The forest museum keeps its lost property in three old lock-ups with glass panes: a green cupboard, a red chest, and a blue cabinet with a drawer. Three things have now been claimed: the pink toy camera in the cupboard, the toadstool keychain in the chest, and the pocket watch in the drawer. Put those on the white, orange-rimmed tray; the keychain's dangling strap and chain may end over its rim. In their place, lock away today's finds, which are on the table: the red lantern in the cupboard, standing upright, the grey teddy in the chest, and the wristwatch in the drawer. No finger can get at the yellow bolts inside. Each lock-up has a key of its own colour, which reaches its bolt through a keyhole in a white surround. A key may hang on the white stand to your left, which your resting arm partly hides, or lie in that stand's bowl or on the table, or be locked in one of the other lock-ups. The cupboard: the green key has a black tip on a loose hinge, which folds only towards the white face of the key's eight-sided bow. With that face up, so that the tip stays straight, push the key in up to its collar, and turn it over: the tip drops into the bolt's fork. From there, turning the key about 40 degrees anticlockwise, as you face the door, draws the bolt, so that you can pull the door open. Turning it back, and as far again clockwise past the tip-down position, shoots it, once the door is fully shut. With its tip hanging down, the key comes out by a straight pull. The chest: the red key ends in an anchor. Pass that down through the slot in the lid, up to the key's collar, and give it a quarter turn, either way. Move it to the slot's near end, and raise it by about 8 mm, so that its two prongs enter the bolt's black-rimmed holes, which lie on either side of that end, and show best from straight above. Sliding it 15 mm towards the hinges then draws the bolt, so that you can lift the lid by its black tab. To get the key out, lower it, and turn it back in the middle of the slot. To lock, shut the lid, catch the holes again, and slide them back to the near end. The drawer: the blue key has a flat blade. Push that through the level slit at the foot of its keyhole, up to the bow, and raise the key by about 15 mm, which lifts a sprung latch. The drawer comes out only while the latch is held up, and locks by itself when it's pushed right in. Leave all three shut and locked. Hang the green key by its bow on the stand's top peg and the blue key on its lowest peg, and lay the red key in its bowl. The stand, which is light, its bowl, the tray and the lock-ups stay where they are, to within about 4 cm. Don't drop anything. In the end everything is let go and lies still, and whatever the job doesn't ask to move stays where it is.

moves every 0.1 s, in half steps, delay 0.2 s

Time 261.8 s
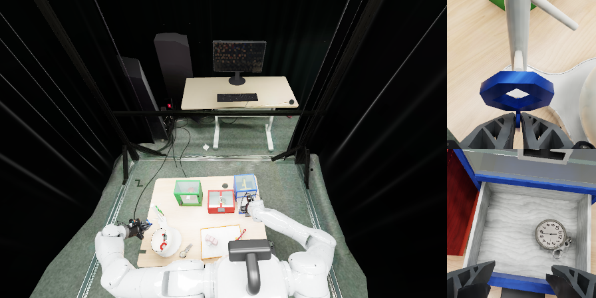C550 R536798371490589544598500521049e609734302 L381802343547575546570500429003e402713266

R502490499
R504488501
R504488501
R504490501
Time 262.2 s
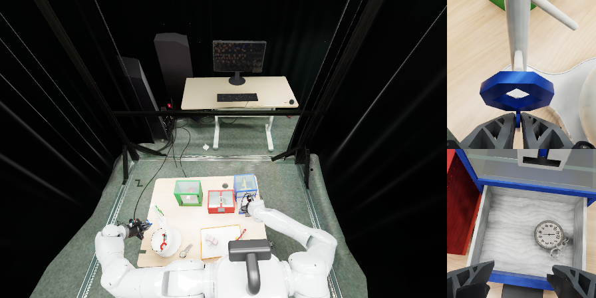C550 R536796370490589544598501521049e609734301 L381802343547575546570500429003e402713266

R504494501
R504498501
hold
hold
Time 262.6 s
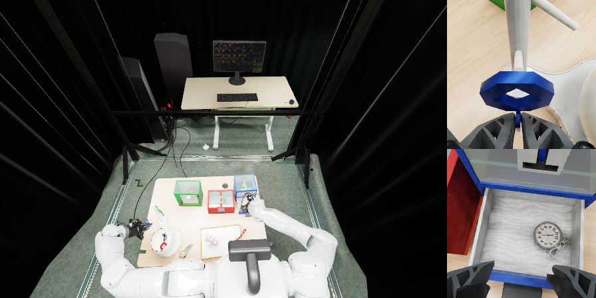C550 R536795370490589544598500521049e609734302 L381802343547575546570500429003e402713266

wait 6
R502514521506508500500 L506508508
R507528542515516500500 L515516515498498501498
R502542542515518498500 L518518518
R503544540513518498500 L518516516
R499542539513514499500 L518518518
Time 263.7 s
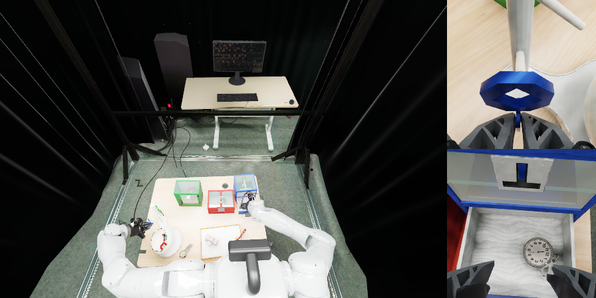C550 R538799378496584554599498511049e606736302 L383804344546576546571500429003e403714267

R502540538513514499500 L515518519
R500542527506508500500 L514518517497498503498
R495542517 L517526513494498505498
R498534514 L513522504
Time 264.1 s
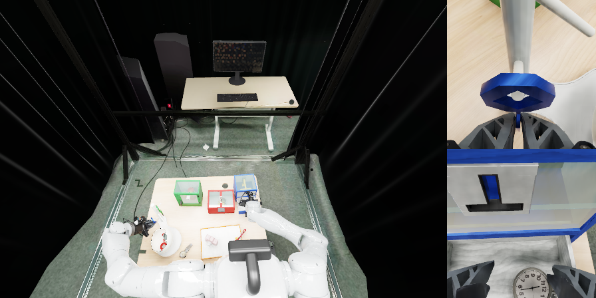C550 R539805386501579561600497501049e601739303 L386806348546576546571500429004e403716268

R497526512e482512499 L505510497
R497514495489500501500e488508497 L502508494
R498508477481500501500 L502508494
R499498487489500501500 L502508494
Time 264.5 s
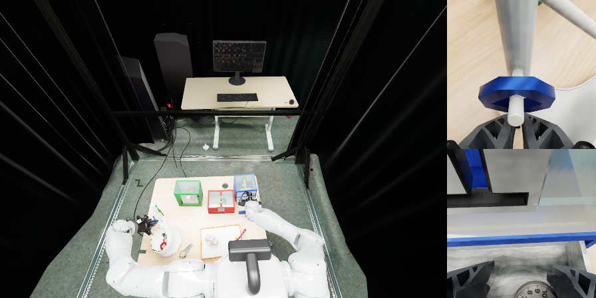C550 R539812388502580559600497501049e598740303 L387808350544577545571501430003e404717269

R495498490491498502500 L502508494
R496498486488496499500 L502508494
R496496491490498499500 L502506494
R495496496 L500506494
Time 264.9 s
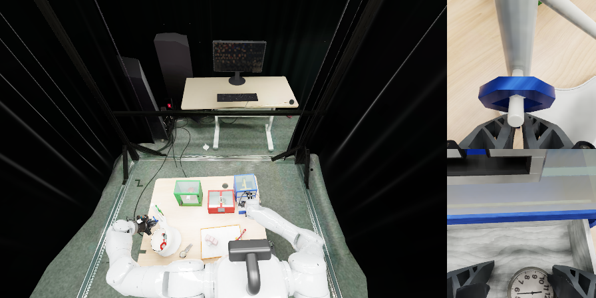C550 R539812384501586551600497502049e598741303 L388808350544577545571501430003e404717269

R493500496498498501500 L500506494
R490500493496496501500 L500506494
R488500492 L500506494
R487498494496498501500 L500506494
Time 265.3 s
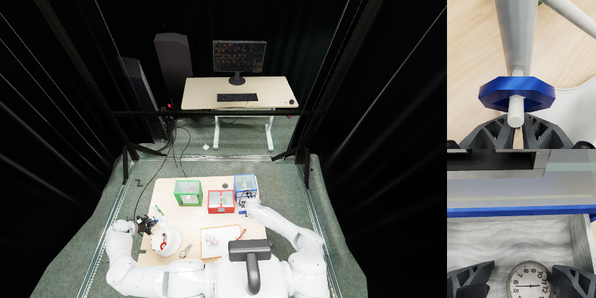C550 R538812383501588547600497503050e597740304 L388808350544577545571501430003e404717269

R489500495 L500506494
R496500501 L500506494
R498500499 L500506494
L500506494
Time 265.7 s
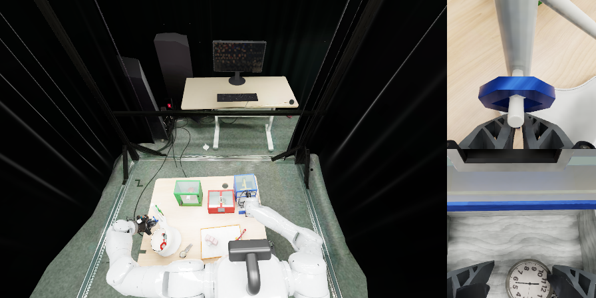C550 R537812382500589545600497505050e597740304 L388808350544577545571501430003e404717269

L500506494
L500506494
L500506494
L502506494
L502506494
L500506494
L500506494
L500506494
L500506494
R503502497 L500506494498502501514
R506502493498500501500 L500506494498502501512
R508504494 L502500501500500500508
R507504496497500503494 L498494506
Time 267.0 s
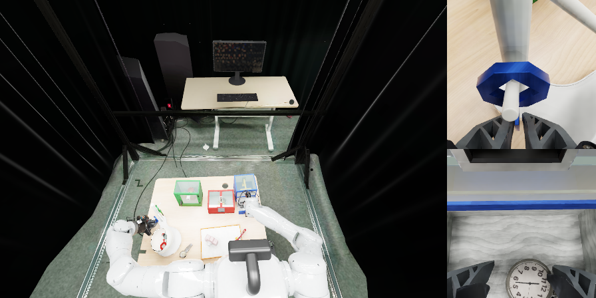C550 R537812381499590545600498505050e597740304 L388810348544579543570500429014e404717269

R508504494495500503494 L498494506
R509504496 L498494506
R507502498498502499487 L498494506
R504502499500502500494 L498494506
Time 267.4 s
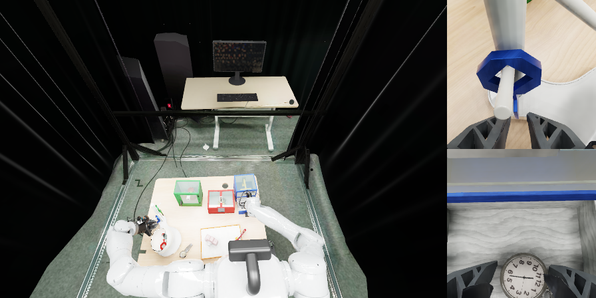C550 R537812380498591542600500505044e598740304 L388810348544579543570500429014e404717269

R504502499500500500487 L498494506
R502502499500500500494 L498494506
R504502499500500500487 L499496504
R502502499500500500494 L499496504
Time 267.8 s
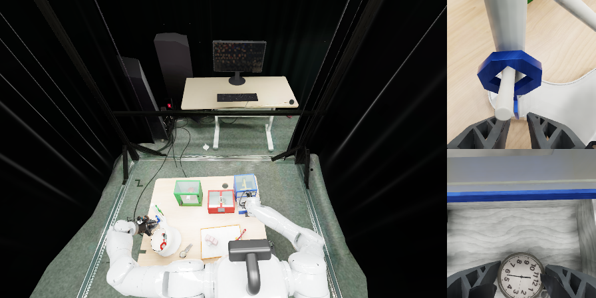C550 R538812380498591542600500505039e598740304 L388810349544578544571500429014e404717269

R502502499500500500494
R502502499500500500494
R504502501500500500504
R504502501
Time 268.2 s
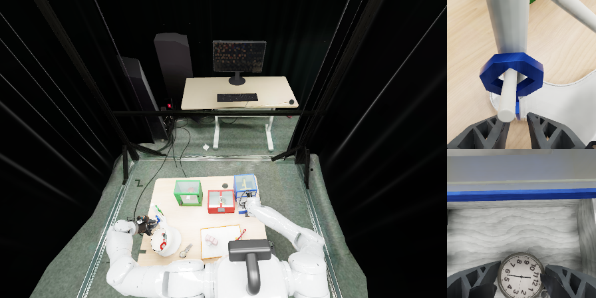C550 R538812380498591542600500505039e598740304 L388810349544578544571500429014e404717269

R504502499
R504502499
R504502501
R504502501
R504502499
R504502499
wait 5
R502478494 L484490483
R502454486 L468480468
R492428477 L456462452
R489418468500498500500 L455446445498496501500
R472446459502490501500 L484454439493494504500
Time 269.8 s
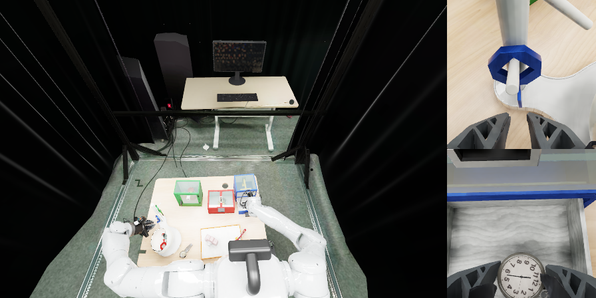C550 R539806378499591542600500504039e600739303 L384806345545578545571500429014e402713267

R458478452501486502500 L515470434490492507500
R458496444499488502500 L534486425485494508500
R455498445500488500500 L537494415479494508500
R452502442500486500500 L538494411479492507500
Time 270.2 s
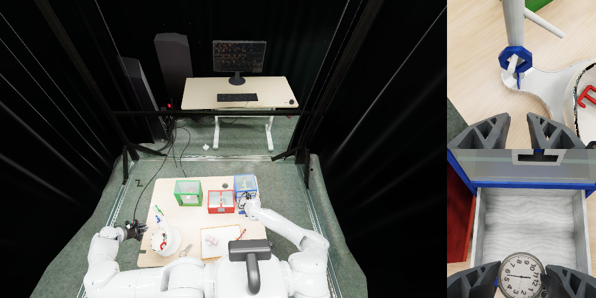C550 R533797368496591542599500511039e602740301 L381793336537580547577503436014e398688263

R448504441499484502500 L535488414483490508500
R469504464499490502500 L522494444488494505500e517442528
R469508464499492502500 L526490453491492504500e519452522
R459512455500490500500 L530486446490488505500
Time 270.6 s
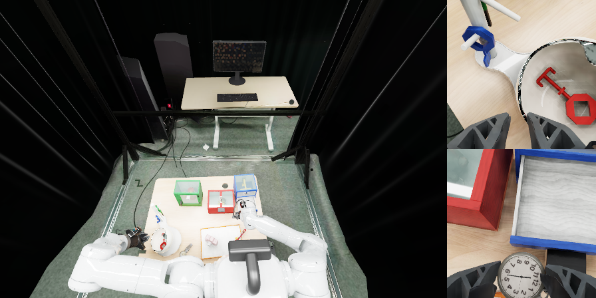C550 R525798358492591541598500520039e600742298 L387791322530586541580500440014e401665271

R450516442498486499500 L537484438488488505500
R450518444499486502500 L539488445490486505505
R452524444499486502500 L544494450493484504505
R452526444498486501500 L547498453493484502500
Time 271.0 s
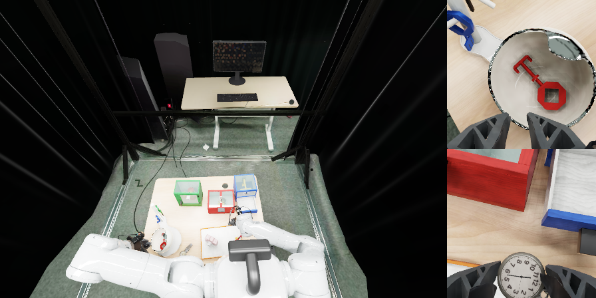C550 R517801349489590541596499527039e598744297 L393787312522590538586501448016e405655274

R453530447498488499500 L552504459495482503507
R454534449500488500500 L557510462497478503507
R461530455499488502500 L553512467496482499500
R474534476498494501500 L555520474499482498509
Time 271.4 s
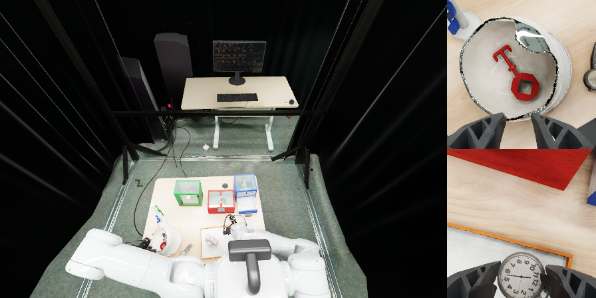C550 R508807338485590540593499536039e594747295 L403788305514591538592502461024e407650275

R483540493 L557528481500480500509
R488538499 L566530482499480498505
R492526498 L563530489501480496511
R494516498e491508489 L565534492503480497511
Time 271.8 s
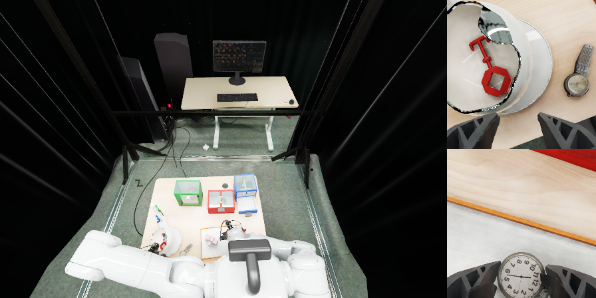C550 R505814336484591539592500538039e591749293 L413792301509592539596502472033e406653274

R496512499e493508488 L563534491503482497506
R495510496 L543522494501488496500
R496502501500500500514 L533518495501490496511
R498502499500500500512 L530518496502490499511
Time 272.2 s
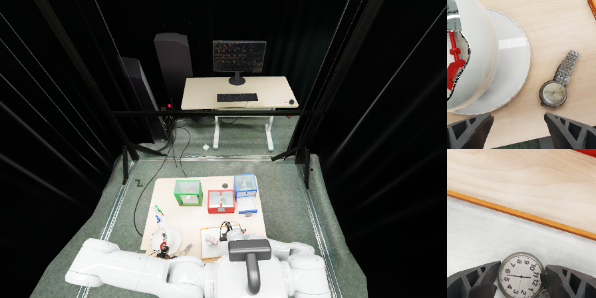C550 R504817335484591539592500538039e590750292 L424798300505591542599501485043e402661271

R496500499500498500507 L535518494502490499506
L526516495501492498500
L522512496501494498500
L515510498500494500500
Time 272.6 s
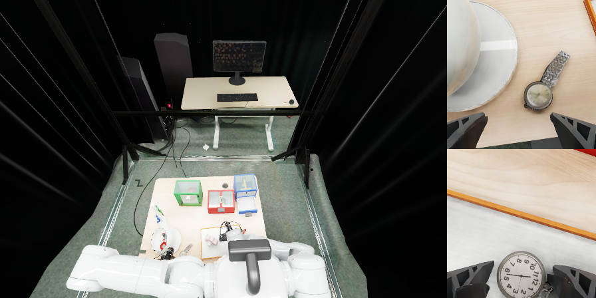C550 R504818335484591539592500539050e590750292 L431802299503590543600500493054e399669269

L516508496
L511506497501496498500
L509506498
L509506498500496500500
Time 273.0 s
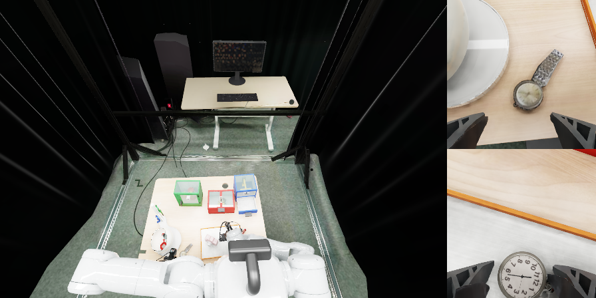C550 R504818335484591539592500539050e590750292 L433803299502590543600500496054e398672267

L509506496
L509506496
L505504497
hold
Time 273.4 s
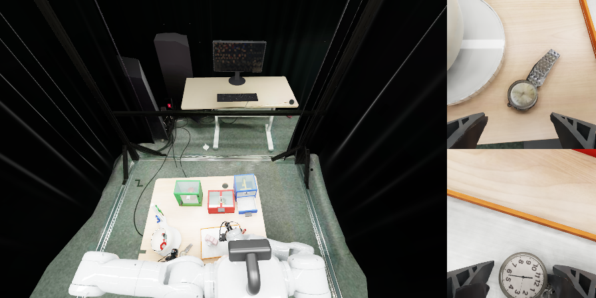C550 R504818335484591539592500539050e590750292 L435804299501590544600500497054e398675266

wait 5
R507472498
R513442498
R512448503
R529462506507498504500
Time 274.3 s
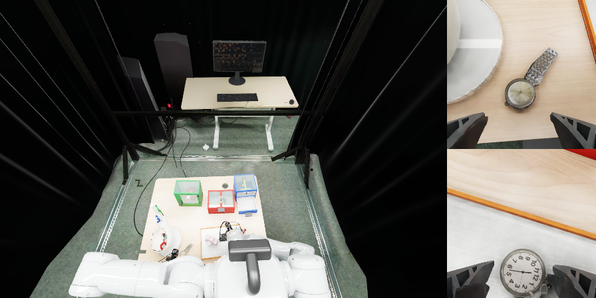C550 R504814335484591538592500539050e591749292 L435805298501590544600500498054e397675266

R552462507511496505500e565480477
R557466506509496505500e564478475
R557470504507496506508
R566470509511494505508
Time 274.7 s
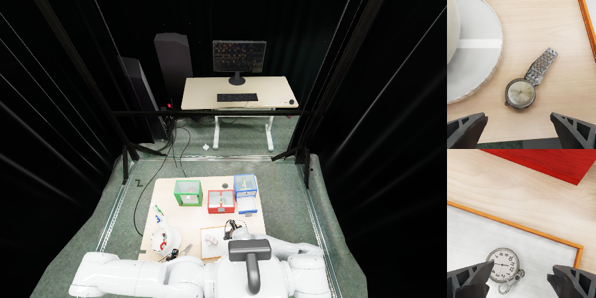C550 R512804336479588543591501542050e602745290 L435805298501590544600500498054e397675266

R572470510513494506500
R546482505507498504500
R548480506508498502500
R557472506511494505500
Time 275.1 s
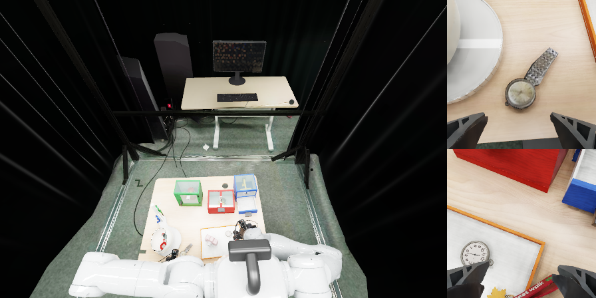C550 R523799338474584548589502545058e616735286 L435805298501590544600500498054e397675266

R574470511513494504500
R550482506508498502500e543452475
R548482506506498502508e539450474 L500512506502498501500
R557474504508494507508 L501526513
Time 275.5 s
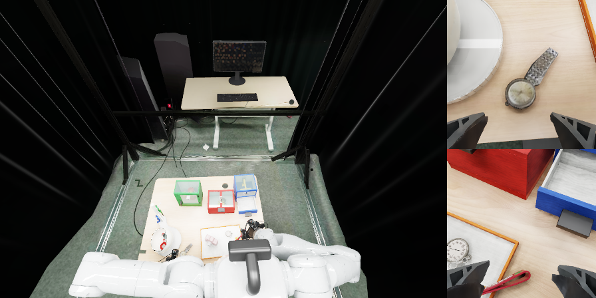C550 R532794339469579552587502549058e626725283 L435805298501590544600500498054e397676266

R574470509513494504505 L502532515500498500500
R551484504508496500500 L501518513
R547484503508496502505 L500516515
R556472508510494507500 L500522515500498500500
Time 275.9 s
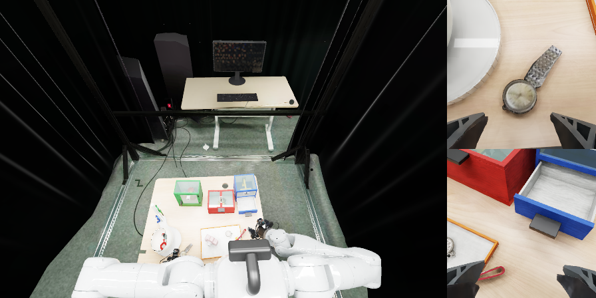C550 R543789340463574556585502552066e635710278 L435809300500590544600500499054e397682263

R574472509512494503500 L501526517
R548482506508496500500 L501516513
R551484504506496500500 L499514510
R558474507511494505500 L501516513
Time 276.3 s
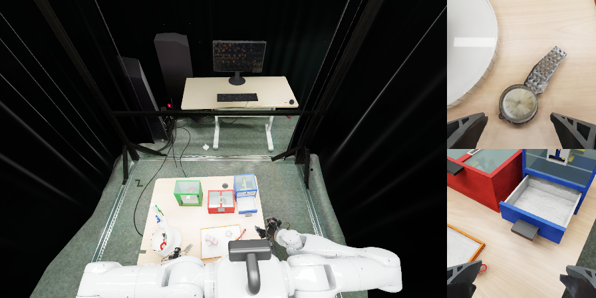C550 R553784342458568559583503556070e639695275 L436814302500590543600500500054e397687261

R572476509512496501500 L501518513
R549488502506498500500 L501512511
R539488501504498501508 L500508506
R535486502505496504508 L500504506
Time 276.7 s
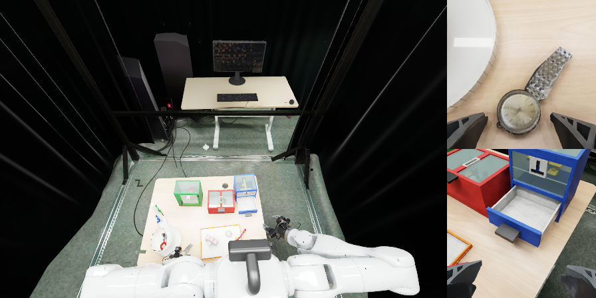C550 R563779343453562563581501559070e640682273 L436817304500590543600500500054e397691259

R538488505506496500505 L500504506
R530492503 L501502504
R525492501502498501500 L501502504
R520492502504500501500 L501502504
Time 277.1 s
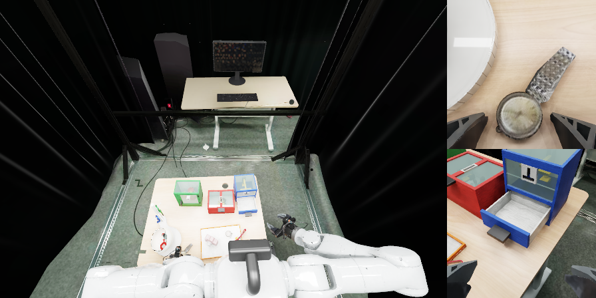C550 R569776344450559563579501561078e639675272 L435818305500590543600500500054e397692259

R518496503 L503502505
R512496501502498501500 L503500505
R512496501
R514496502 L499500502
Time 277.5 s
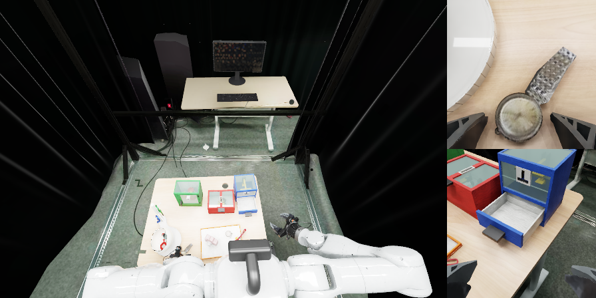C550 R573775344448557564578501562078e639672272 L436819305500590544600500500054e397693258

R512494501502500501500 L499502502
R510494501
R508498500
hold
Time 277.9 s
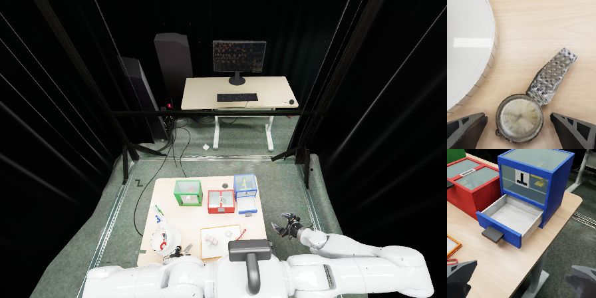C550 R574774344448556564578500563078e639671271 L435819305500590544600500500054e397693258

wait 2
L502500501500500500492
L500500500500500500492
L500500500500500500484
L498500499500500500484
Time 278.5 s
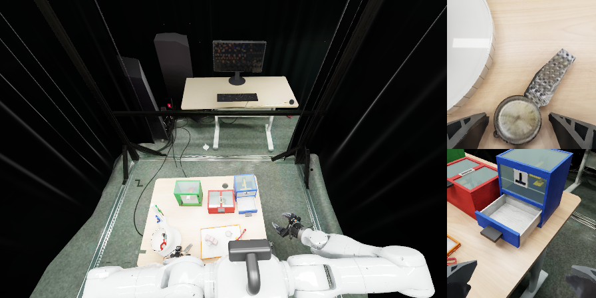C550 R575774344448556564578500563078e639671271 L436819305500590544600500500047e397693258

L498500499500498500484
L498500499500498500484
L498500499500500500492
L498500499500500500492
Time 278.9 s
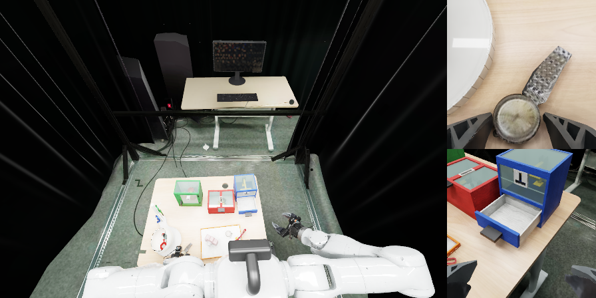C550 R575774344448556564578500563078e639670271 L436819305500590544600500500041e397693258

L498500499500500500492
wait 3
L502478501
L503456503
L540438514504500487490
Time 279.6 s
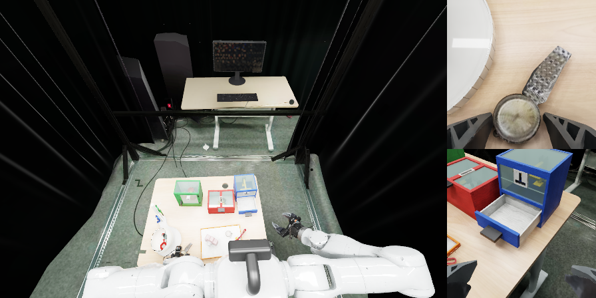C550 R575774344448556564578500563078e639670271 L435818305500590544600500500041e397691259

L571432521505500474490
L588426526506502471490
L592424529507502469490
L592428533506502471490
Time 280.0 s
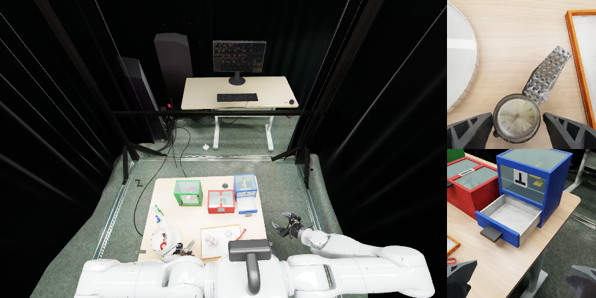C550 R575774344448556564578500563078e639670271 L444807308510589545599489501041e397683262

L591434537507502475490
L583450538506502481490
L570466537503502488490
L562472537502500492490
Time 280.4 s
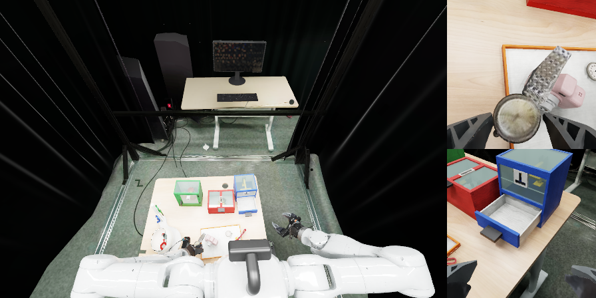C550 R575774344448556564578500563078e639670271 L462794314526583548595470500041e397678264

L565478542504500495490
L566484546
L565484548502502499490
L562490551501502502490
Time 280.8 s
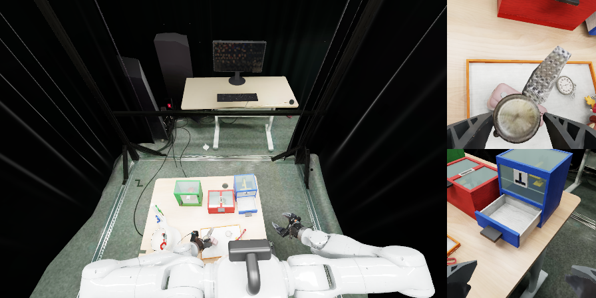C550 R575774344448556564578500563078e639670271 L475790322529582548594467499041e398694260

L559496557503500505490
L559498557502500507490
L541496537e545590503
L541498537503500503490e551580511
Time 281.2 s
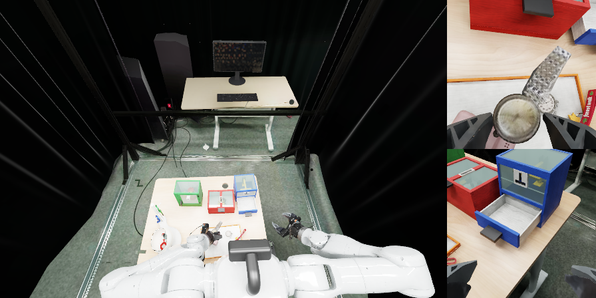C550 R575774344448556564578500563078e639670271 L485790330526584548596471498041e403715258

L545504544500500508490
L560502551500502506490
L541498537
L538502534500502506490
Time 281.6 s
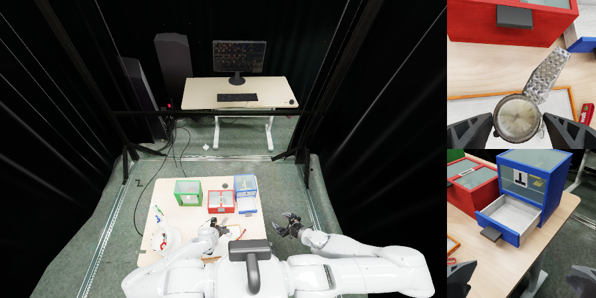C550 R575774344448556564578500563078e639670271 L494791338522585547597476498041e415733262

L546506542499502510490
L560502551500502508490
L538500534
L540500534501500504490
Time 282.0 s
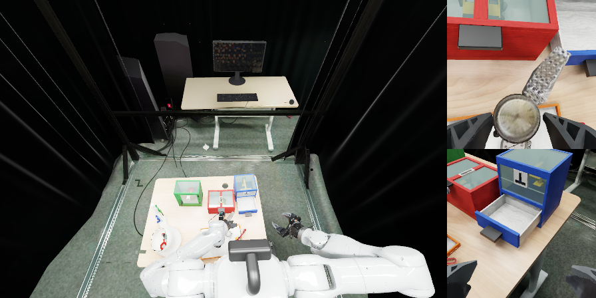C550 R575774344448556564578500563078e639670271 L503793346518587546598481497041e427744271

L546506542500500508490
L559504548500502508490
L536500533500502506490
L538500534500502506490
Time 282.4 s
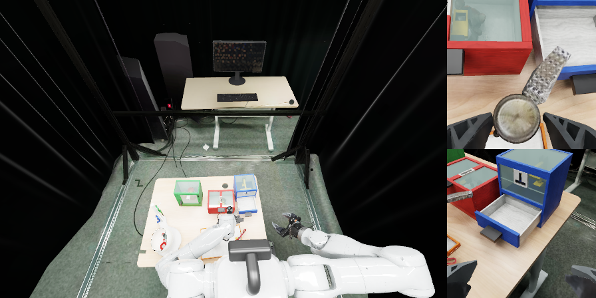C550 R575774344448556564578500563078e639670271 L512794354514588546599486497041e439749280

L545506544499502510490
L555504547499502510490
L536502533500500506490
L530500527501500504490
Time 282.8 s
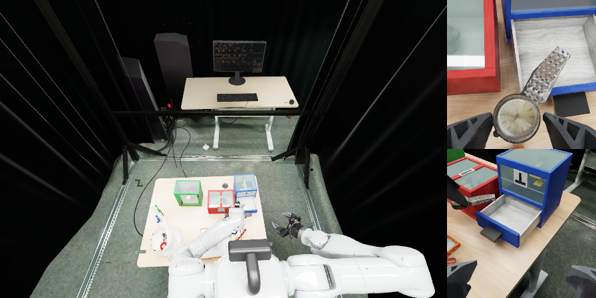C550 R575774344448556564578500563078e639670271 L521795362509589545600492496041e451750289

L528502527500502506490
L528498527500502506490
L521498523
L516498517
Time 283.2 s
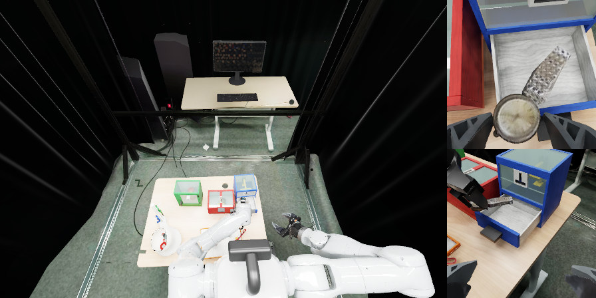C550 R575774344448556564578500563078e639670271 L528796367506590544600496495041e459750295

L515500513501500502490
L514498510
L512498510501502502490
L510498509
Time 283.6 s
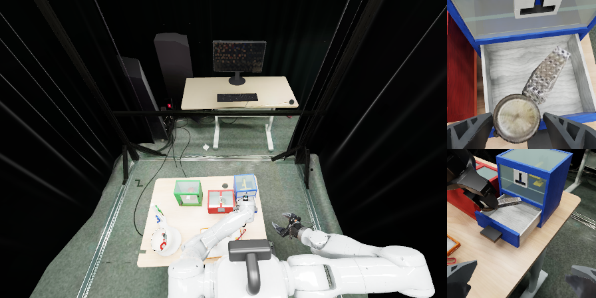C550 R575774344448556564578500563078e639670271 L531796370504590544600498496041e464749298

L510496507
L510496507499500502490
L510498509
L507496506
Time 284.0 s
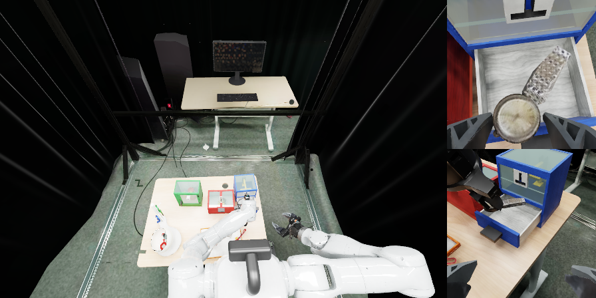C550 R575774344448556564578500563078e639670271 L532797372503590544600499495041e466748299

L501496502
L502496501
L502496501
L502496501
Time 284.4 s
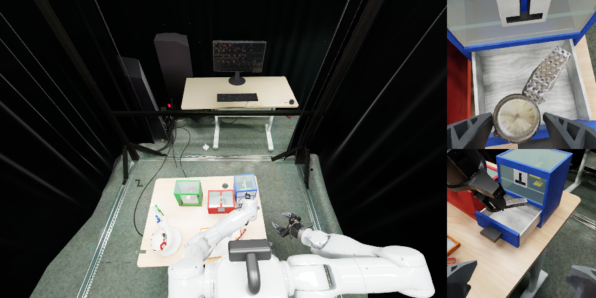C550 R575774344448556564578500563078e639670271 L533797372502590544600500495041e467747300

L502496501
L502496501
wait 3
L509514513490506499490
L516528525480512496490
L503538526486506498490
L493540517
L496532505
L498524506
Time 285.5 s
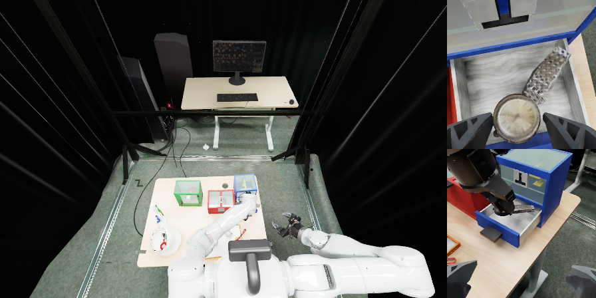C550 R575774344448556564578500563078e639670271 L535803376506593535599497490041e470745304

L500522508e496490513
L496522507e494490515
L491518508
L494516507
